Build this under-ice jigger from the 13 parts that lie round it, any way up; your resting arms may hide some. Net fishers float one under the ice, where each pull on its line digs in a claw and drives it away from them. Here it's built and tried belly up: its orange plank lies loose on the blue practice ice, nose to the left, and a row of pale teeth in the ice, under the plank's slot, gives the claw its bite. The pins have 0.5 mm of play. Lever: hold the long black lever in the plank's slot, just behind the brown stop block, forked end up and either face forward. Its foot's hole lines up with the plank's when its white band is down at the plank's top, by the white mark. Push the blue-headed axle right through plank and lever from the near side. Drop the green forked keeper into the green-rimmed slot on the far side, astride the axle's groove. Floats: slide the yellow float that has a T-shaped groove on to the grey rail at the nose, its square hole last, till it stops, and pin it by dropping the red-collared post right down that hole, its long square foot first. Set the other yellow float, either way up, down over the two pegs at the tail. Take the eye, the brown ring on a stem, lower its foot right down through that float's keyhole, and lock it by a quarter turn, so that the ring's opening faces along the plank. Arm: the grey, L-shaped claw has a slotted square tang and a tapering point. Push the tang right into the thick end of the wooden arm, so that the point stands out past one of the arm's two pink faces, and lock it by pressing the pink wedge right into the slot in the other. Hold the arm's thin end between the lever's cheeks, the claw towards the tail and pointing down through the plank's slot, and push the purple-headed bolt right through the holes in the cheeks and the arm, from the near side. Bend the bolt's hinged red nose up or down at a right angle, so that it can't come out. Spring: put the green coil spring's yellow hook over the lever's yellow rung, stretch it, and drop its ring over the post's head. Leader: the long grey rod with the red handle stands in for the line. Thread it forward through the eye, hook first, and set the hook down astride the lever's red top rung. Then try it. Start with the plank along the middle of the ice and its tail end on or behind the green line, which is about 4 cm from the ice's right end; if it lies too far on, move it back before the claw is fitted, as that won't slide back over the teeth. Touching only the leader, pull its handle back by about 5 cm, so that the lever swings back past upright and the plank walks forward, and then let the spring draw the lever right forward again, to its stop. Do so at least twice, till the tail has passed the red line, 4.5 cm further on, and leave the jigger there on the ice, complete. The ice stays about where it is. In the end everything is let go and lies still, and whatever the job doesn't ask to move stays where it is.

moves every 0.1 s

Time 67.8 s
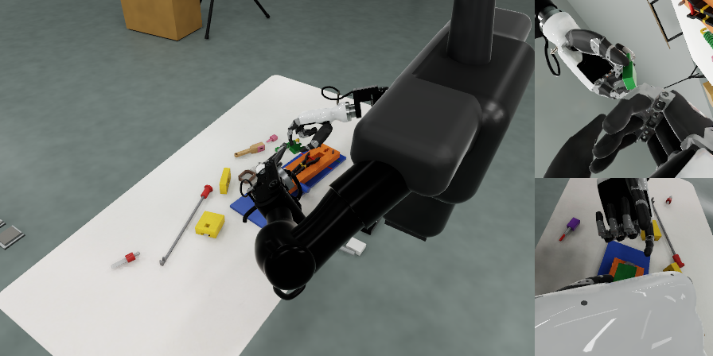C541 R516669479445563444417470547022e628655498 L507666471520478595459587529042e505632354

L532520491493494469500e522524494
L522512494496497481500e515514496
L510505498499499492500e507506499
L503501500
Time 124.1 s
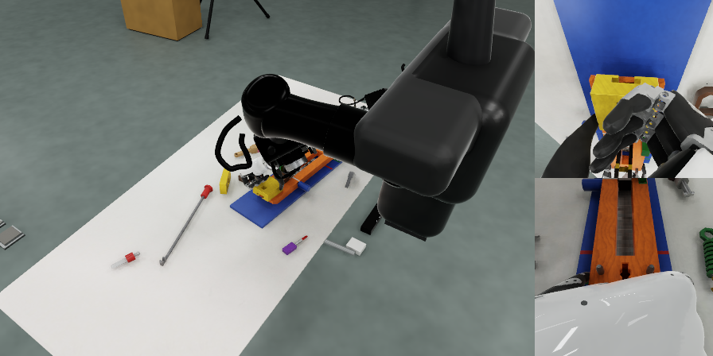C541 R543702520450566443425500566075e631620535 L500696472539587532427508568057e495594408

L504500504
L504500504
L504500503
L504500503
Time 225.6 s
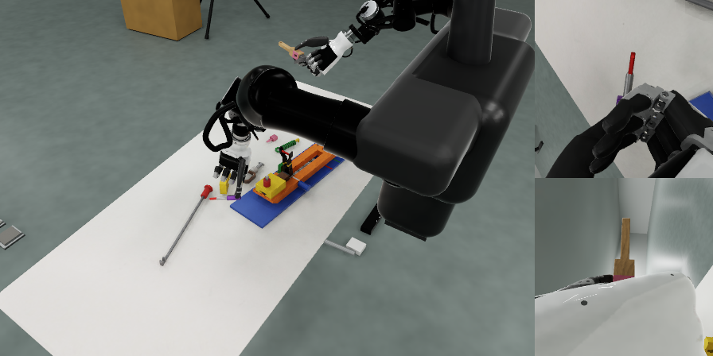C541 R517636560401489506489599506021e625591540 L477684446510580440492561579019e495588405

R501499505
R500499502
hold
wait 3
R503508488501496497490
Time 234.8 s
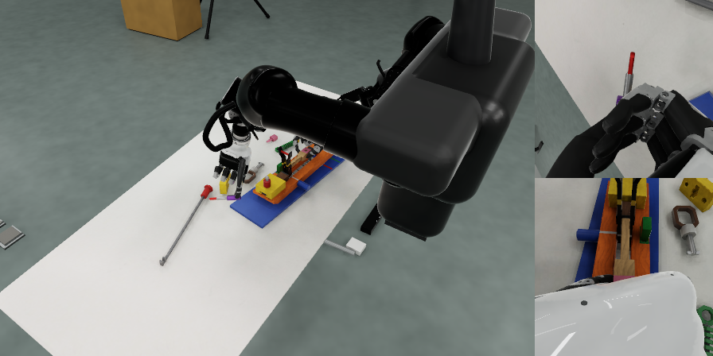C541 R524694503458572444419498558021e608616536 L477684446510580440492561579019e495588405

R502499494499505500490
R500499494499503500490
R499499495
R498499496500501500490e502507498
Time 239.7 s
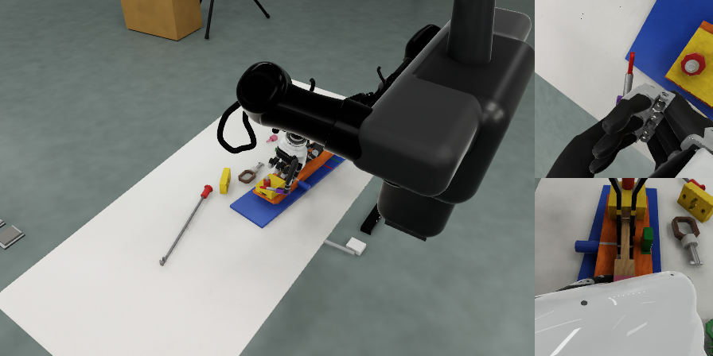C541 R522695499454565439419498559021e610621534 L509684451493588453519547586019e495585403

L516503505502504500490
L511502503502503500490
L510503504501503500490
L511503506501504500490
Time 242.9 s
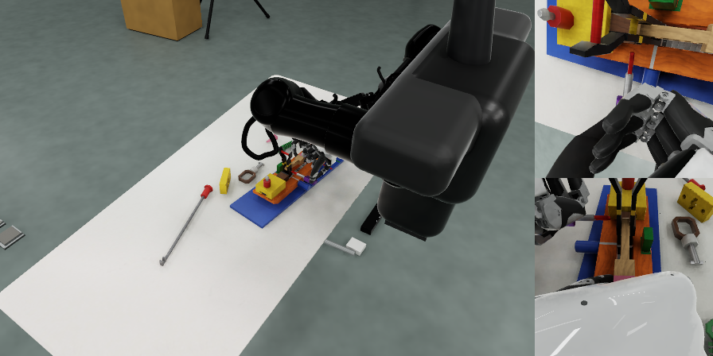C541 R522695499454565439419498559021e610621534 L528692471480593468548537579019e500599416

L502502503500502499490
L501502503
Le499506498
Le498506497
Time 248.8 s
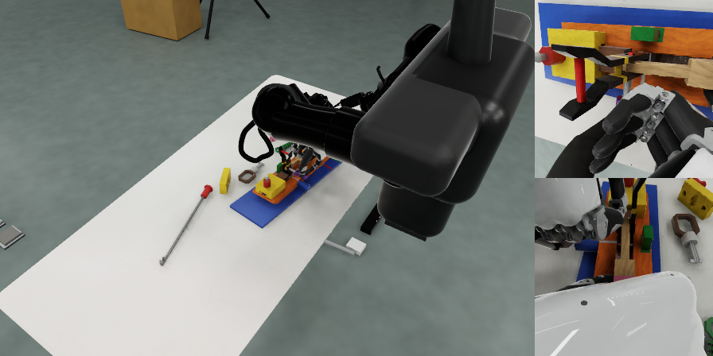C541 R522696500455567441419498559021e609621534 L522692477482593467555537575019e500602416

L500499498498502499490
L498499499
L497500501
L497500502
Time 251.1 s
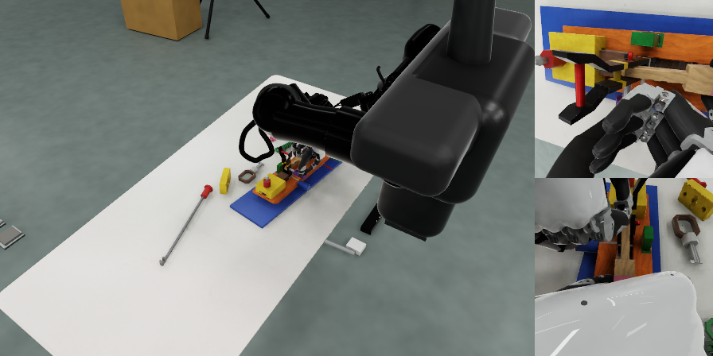C541 R522696500455566440419498559021e609621534 L521692477481593468554538575019e500602416

hold
L500500500
Re506505499 L499500501
Re506506498 L498500501
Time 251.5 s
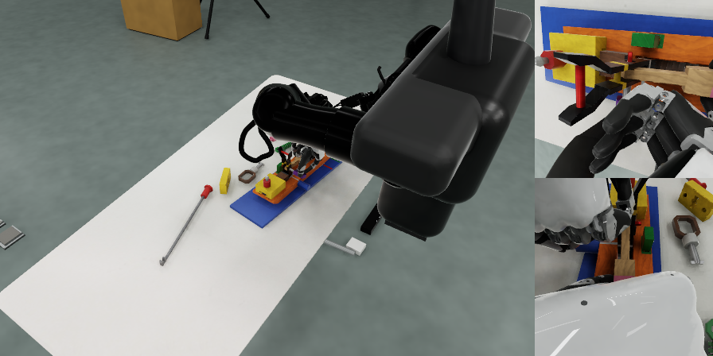C541 R522696499454566440419498559021e610622534 L520692478481593468554537576019e500602416

L498500501
L498501502
L497501502
L498500501
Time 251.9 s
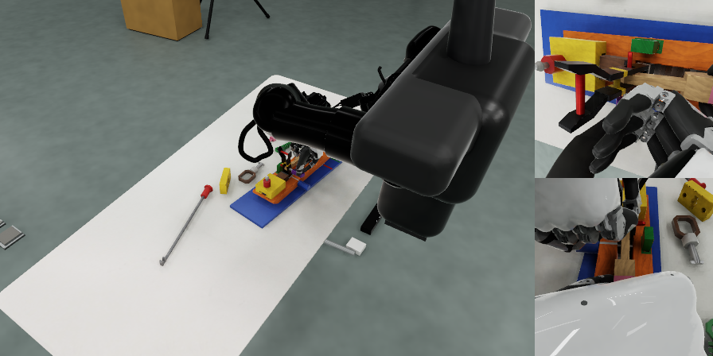C541 R522696499454566440419498559021e610622534 L519692478481593468553537576019e500602416

L498501501
L498501502
L497501502
L498501501
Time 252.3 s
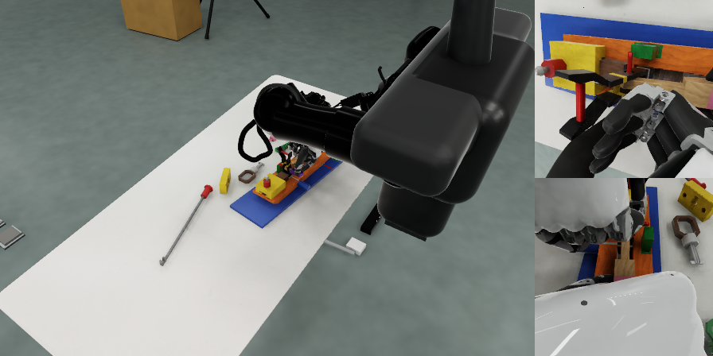C541 R522695499454566440419498559021e611623534 L518692479481593468554537576019e501602417

L498500501
Re505504499 L498500502
Re505505498 L497500503
L498501502
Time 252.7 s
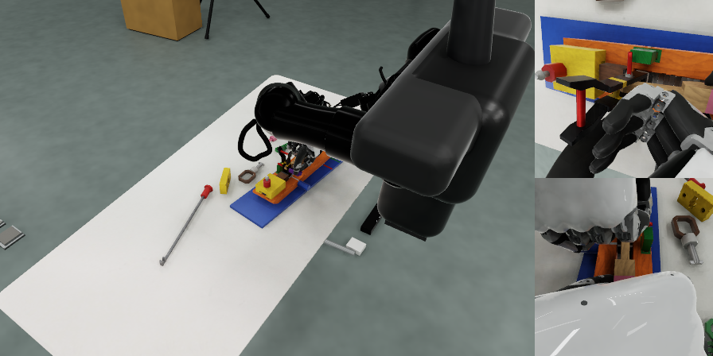C541 R522695500454566440420498559021e612623534 L517692480482593468554537576019e501602417

L498501501
L497500502
L497500502
L497500502
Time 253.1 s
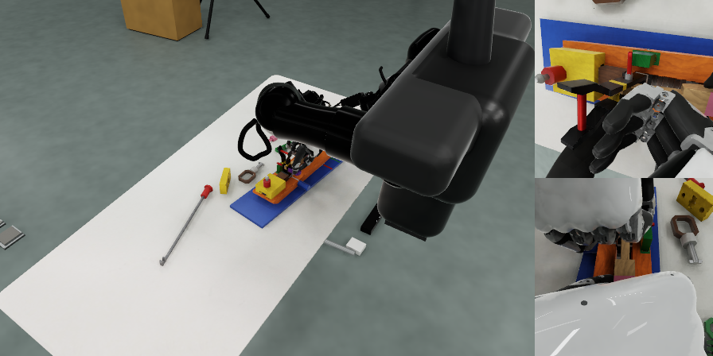C541 R522695500454566440420498560021e612624534 L517692481482593468554537576019e501602417

L497501501
L498501501
R500500500 L500500500500500500490
hold
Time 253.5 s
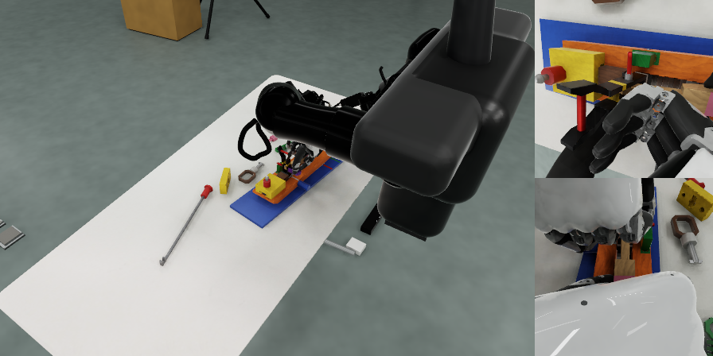C541 R522695500454566440420498559021e612624534 L517692481482593467554537576019e501602417

hold
hold
R500500500500500500526
R500500500500500500526
R500500500500500500519
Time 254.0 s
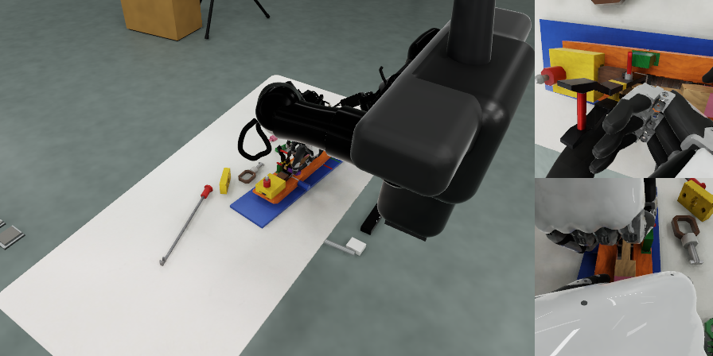C541 R522695500454566440419498559033e612624534 L517692481482593468554537576019e501602417

R500500501500501500505
hold
hold
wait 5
R502488503
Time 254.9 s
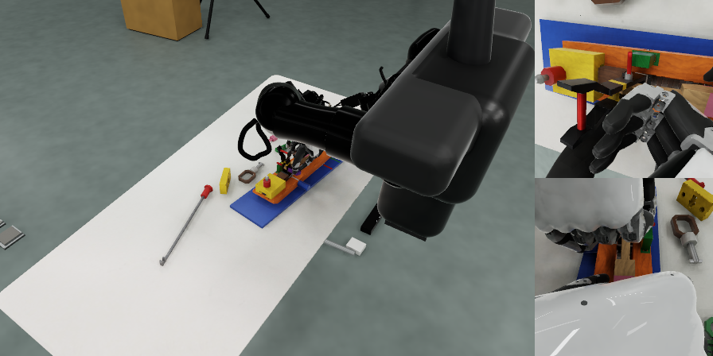C541 R522695500454566440420498560034e612623534 L517692481482593468554537576019e501602417

R505475506
R504470508501500500540
R503471506501500500540
R501482503500500500534
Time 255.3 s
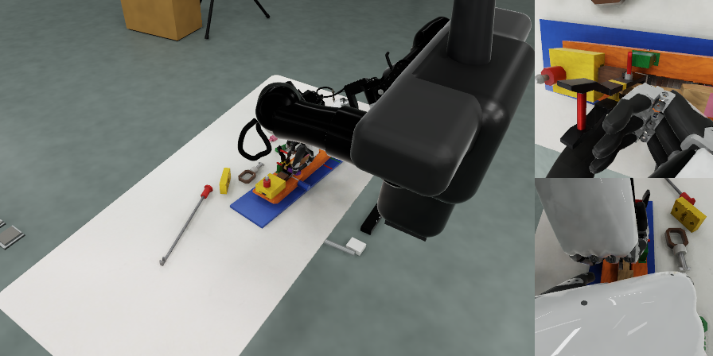C541 R523684501454566440420498560074e615617537 L517692481482593468554537576019e501602417

R500494503500500500520
R501500502500500500510
hold
hold
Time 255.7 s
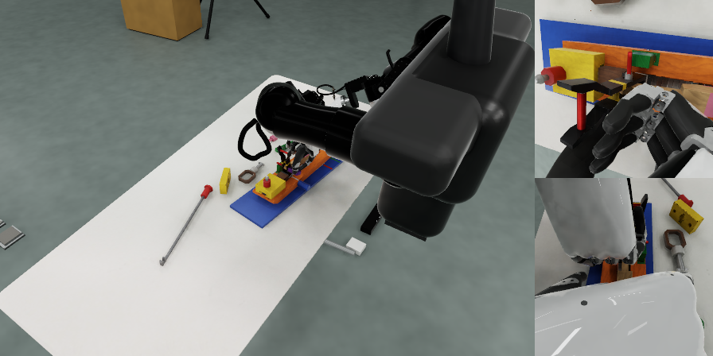C541 R524683502454565440420498560086e615616537 L517692481482593468554537576019e501602417

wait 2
R498502501500499500500e498500500
R493505504500498499500e494501499
R486509507500496498500e488502498
R479510509499494498500e483502497
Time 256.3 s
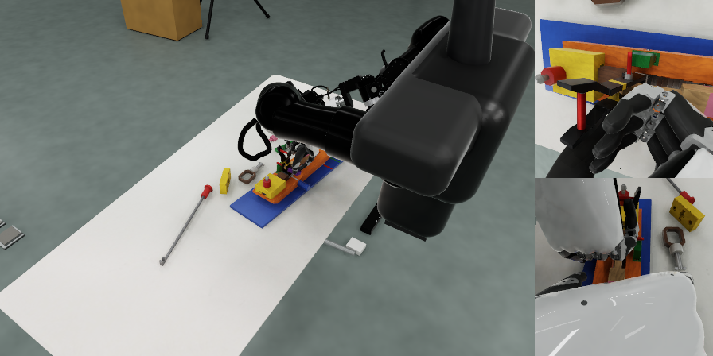C541 R520686504458566438417500556086e613616537 L517692481482593468554537576019e501602417

R474508511497494499500e479502496
R472504512496495499500e477501495
R471500512494495500500e476501494
R471495511493495501500e476500494
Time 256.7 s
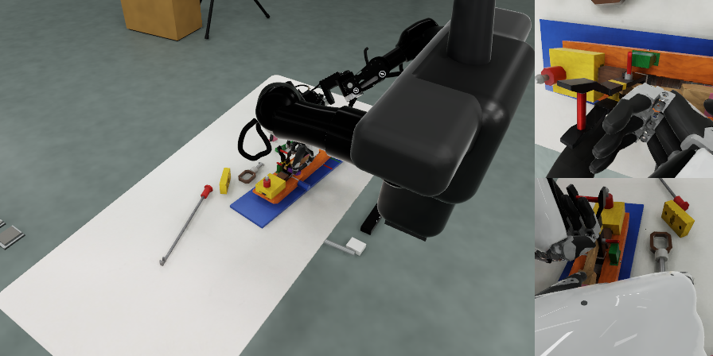C541 R509687509464561429413505549086e604617535 L517692481482593468554537576019e501602417

R472490510493496502500e477499493
R475487507493497502500e480499494
R482488504494498502500e485499495
R488492502496499502500e491499497
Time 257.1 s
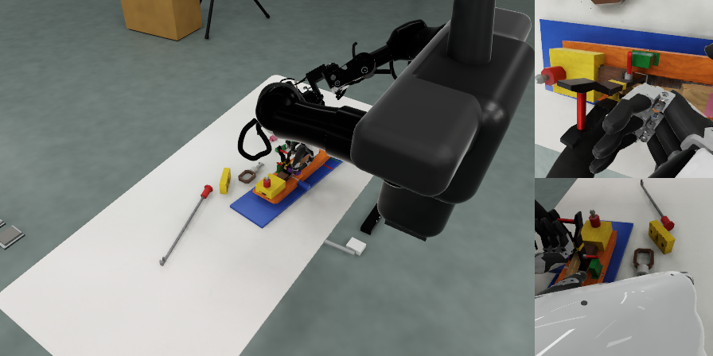C541 R501683512465553423411507545086e597616533 L517692481482593468554537576019e501602417

R495497501e496500498
hold
hold
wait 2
R500504497499500498500e497501498
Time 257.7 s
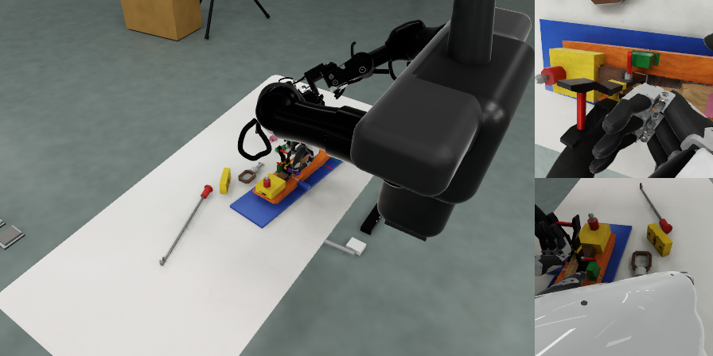C541 R500682512465552422411507545087e596617532 L517692481482593468554537576019e501602417

R499512492495499495500e489505493
R497519487490498493500e480509487
R494519483489498492500e476511482
R493514483490499493500e478509482
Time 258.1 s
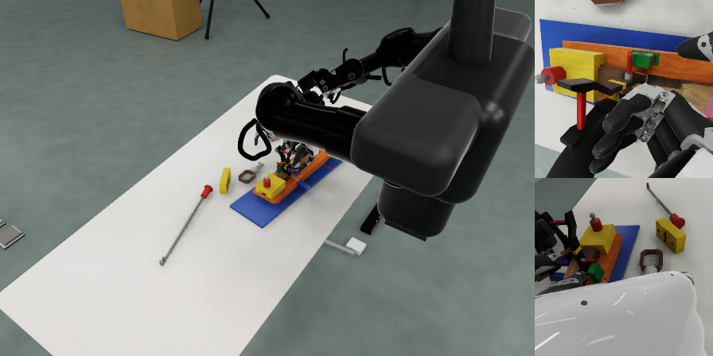C541 R499689507471544415412522541087e589620527 L517692481482593468554537576019e501602417

R494506487493499497500e485506488
R497503495e494502495
hold
hold
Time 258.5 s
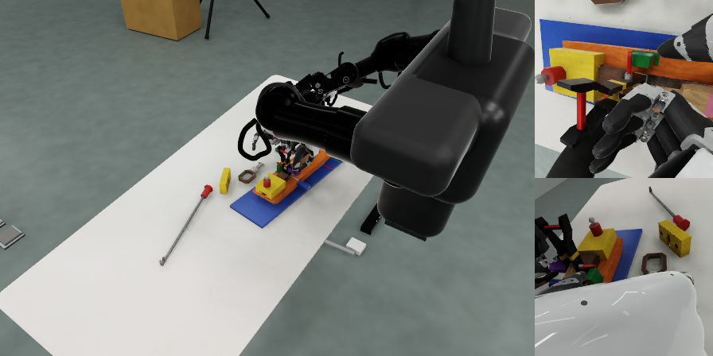C541 R498690505473541413412525540087e586621524 L517692481482593468554537576019e501602417

hold
hold
R500502498
R499503496
R499505495
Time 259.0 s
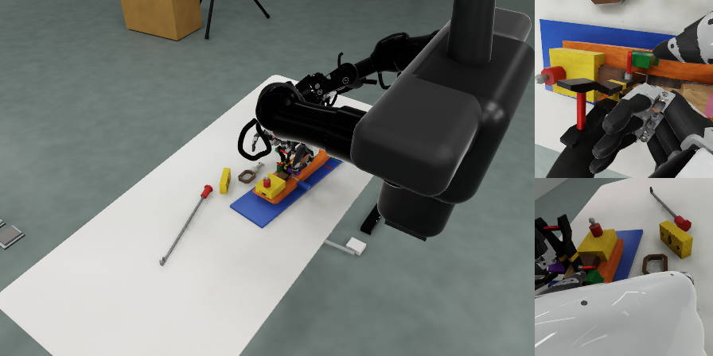C541 R497690503473541413412525539087e586622524 L517692481482593468554537576019e501602417

R499506495
R499506495
R499506495
R499506496
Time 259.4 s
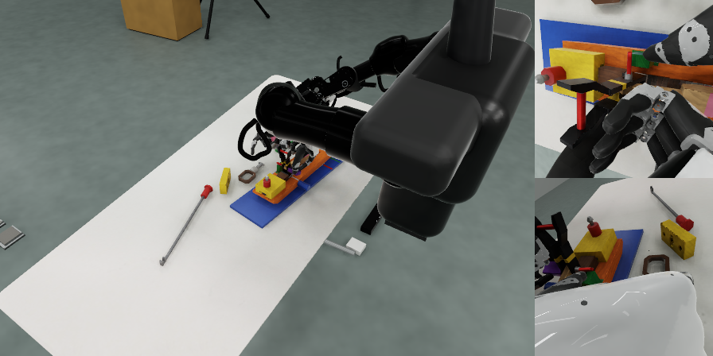C541 R497692501473541413412525539087e585623523 L517692481482593468554537576019e501602417

R499507496
R499506495
R499506495
R499505496
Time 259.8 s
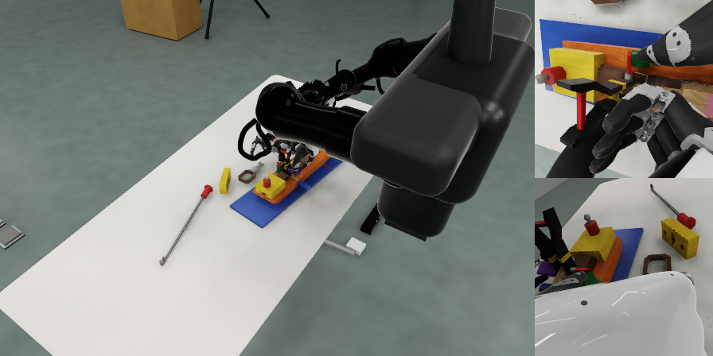C541 R496694499473541413412525539087e584624521 L517692481482593468554537576019e501602417

R499504496
R498502495
R498501497
R498501496
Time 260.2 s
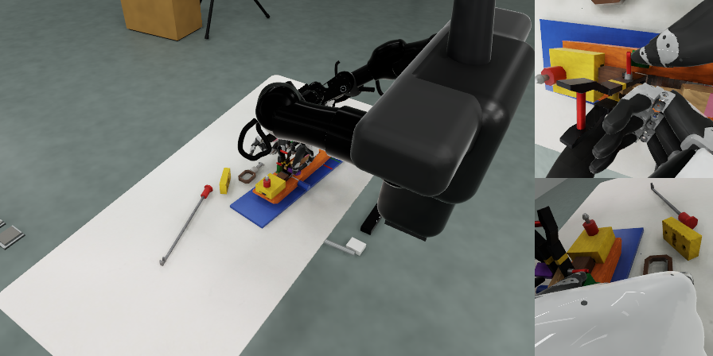C541 R495695498473541413412525540087e583625520 L517692481482593468554537576019e501602417

R497500495
R497500496
R497501495
R496500494
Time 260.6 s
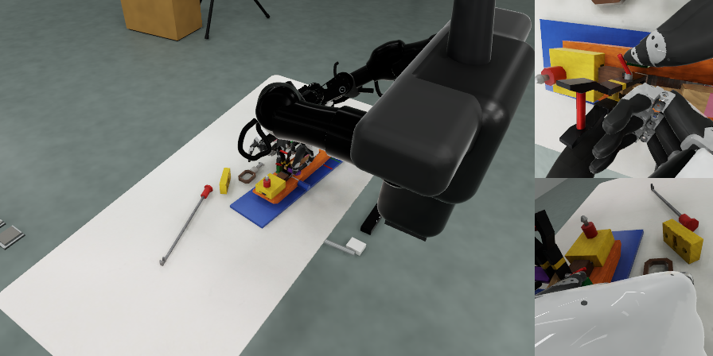C541 R494695496473541413412525540087e582625519 L517692481482593468554537576019e501602417

R498500496
R498500495
R498499494
R498499495
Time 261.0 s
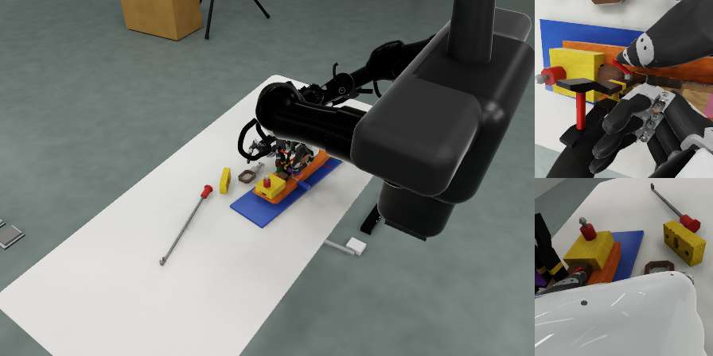C541 R494695495473541413412525540087e582625519 L517692481482593468554537576019e501602417

R499498495
R500498494
R500498496
hold
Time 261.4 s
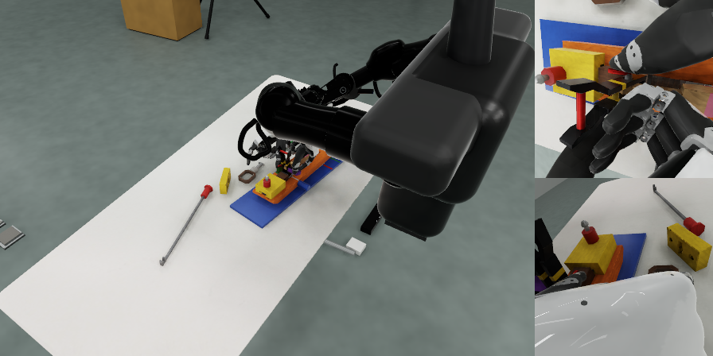C541 R494694493473541413412525539087e582625520 L517692481482593468554537576019e501602417

hold
hold
R501499500
R502500498
R503500498
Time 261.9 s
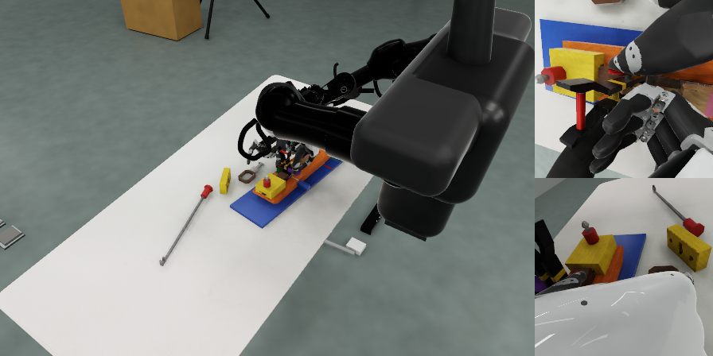C541 R494694492473541413412525540087e583624520 L517692481482593468554537576019e501602417

R504500497
R503500498
R500500500
hold
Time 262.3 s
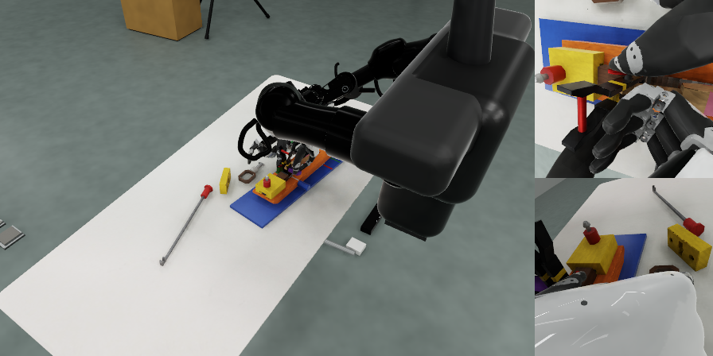C541 R494694493472541413412525540087e583624521 L517692481482593468554537576019e501602417

hold
hold
hold
R497497503
R492493507
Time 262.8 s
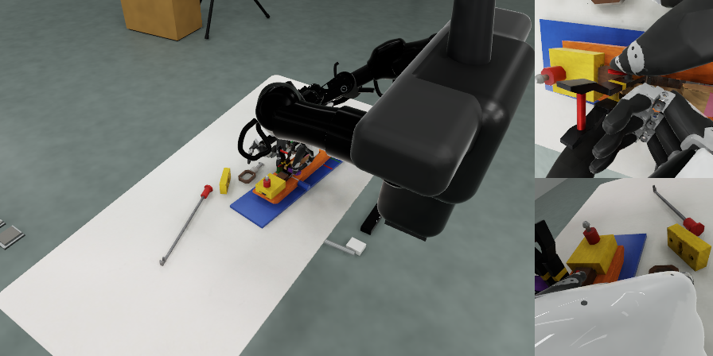C541 R494693493473541413412526539087e583623521 L517692481482593468554537576019e501602417

R493483513
R497475517
R500461514
R500451507
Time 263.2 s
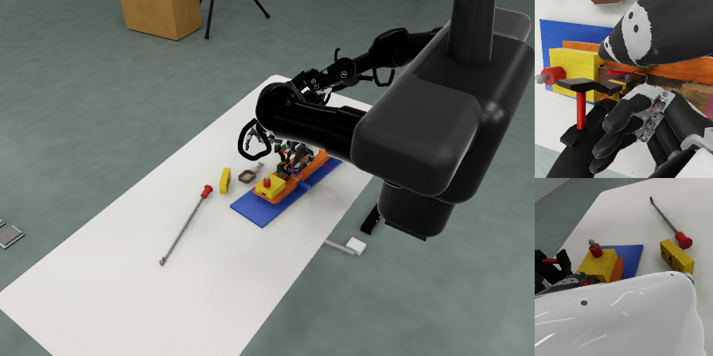C541 R493681497473541413412526539087e584618525 L517692481482593468554537576019e501602417

R499467503
R499489503
hold
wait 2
R502507513503502497500e501501501
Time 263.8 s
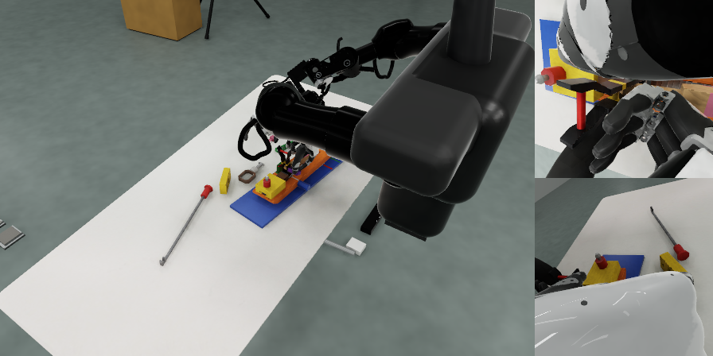C541 R492676499473542413412526540087e586614528 L517692481482593468554537576019e501602417

R507523542510507491500e502503500
R518539576518513484500e503506499
R531545594520516480500e503508499
R539539587517516480500e503508499
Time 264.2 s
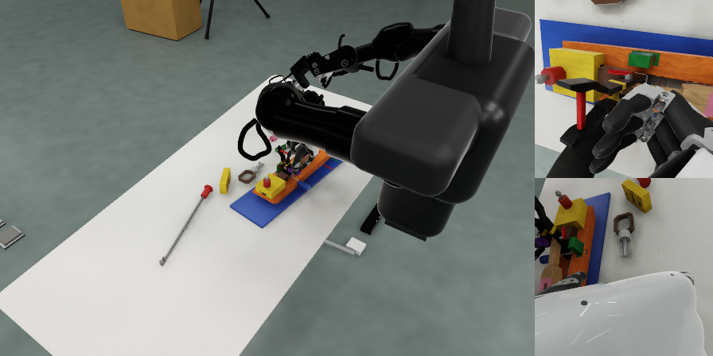C541 R502691529472568432428532561087e587616528 L517692481482593468554537576019e501602417

R532525559512512485500e502506499
R514510522504505494500e501503499
R502502503
hold
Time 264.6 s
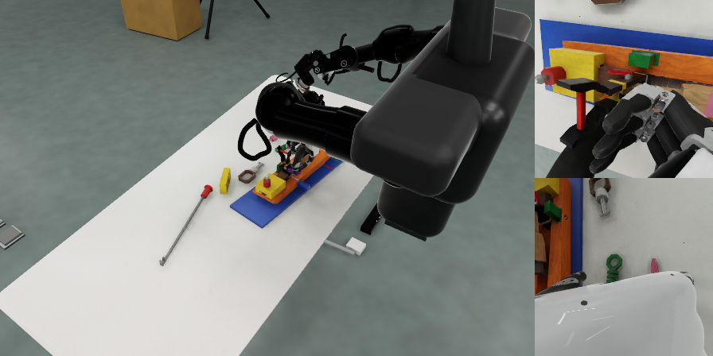C541 R507696539474574438436534568087e587617527 L517692481482593468554537576019e501602417

hold
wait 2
L500500500500500500526
L500500500500500500526
L500500500500500500516
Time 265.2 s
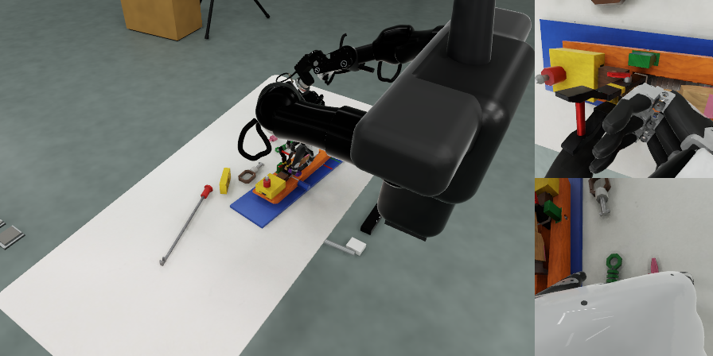C541 R507696539474574438436534569087e587617527 L517692481482593468554537576032e501602417

L500500500500500500505
hold
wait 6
L502492503
L504484506
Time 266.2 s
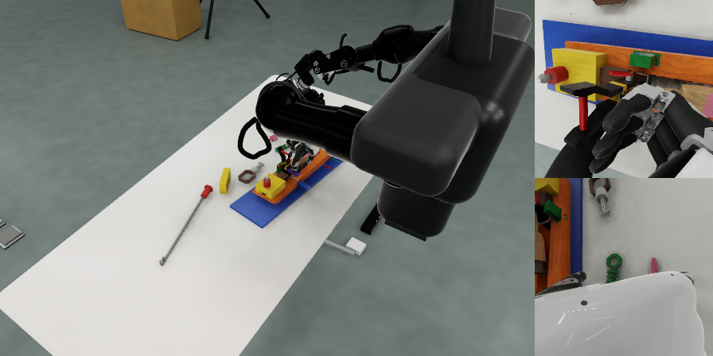C541 R507696539474574438436534569087e587617527 L517690481482593467554537576033e501601418

L505480508
L506480507
L504488504
L503496502
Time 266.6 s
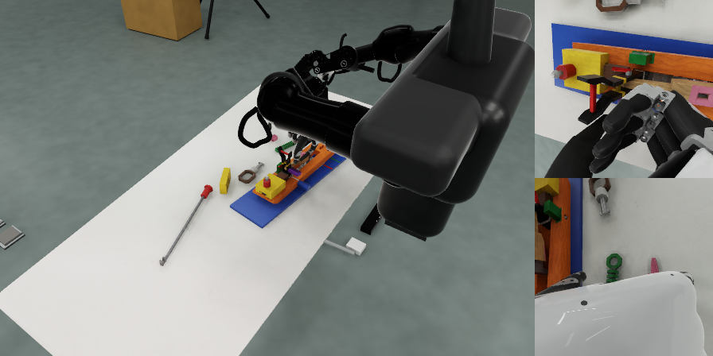C541 R507696539474574438436534569087e587617527 L518684484482593468554537576033e502598418

L503500500
L502500500
L502500500
L502500500
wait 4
L505500504502499497500e499503499
L515500513507494488500e495511494
